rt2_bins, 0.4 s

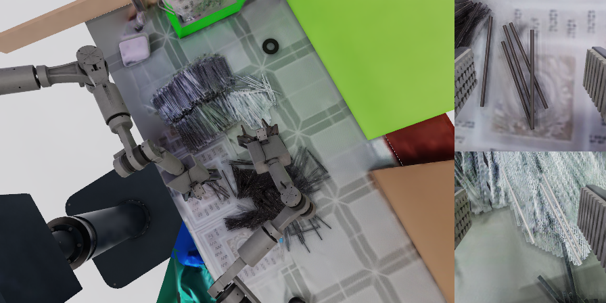R 629 -2 96, 18 67 -72, 96 -27 -1, 60. L 399 -96 108, 12 -42 -90, -99 0 -13, 61. Camera 466 -110 1049, 5 9 -99, 84 -54 -1

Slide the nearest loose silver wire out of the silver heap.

0 129 132 127 131 126 131 59 126 124 127 128 129 126 60
